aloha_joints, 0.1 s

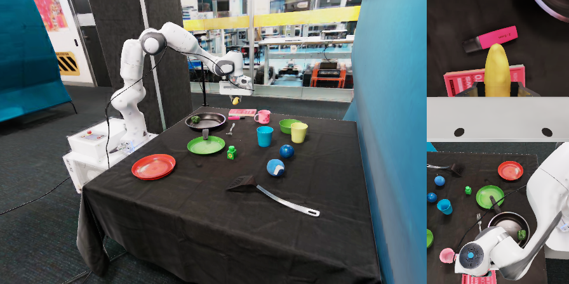R joints 15 18 24 -110 -9 127 -6, 490 376 108, 0 1 -100, -100 -9 0, 29. Camera 1001 -917 548, -42 78 -46, 90 44 -7
[0.257, 0.321, 0.426, -1.914, -0.162, 2.222, -0.106, 0.36]

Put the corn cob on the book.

[0.336, 0.499, 0.415, -1.713, -0.244, 2.171, -0.049, 0.00]
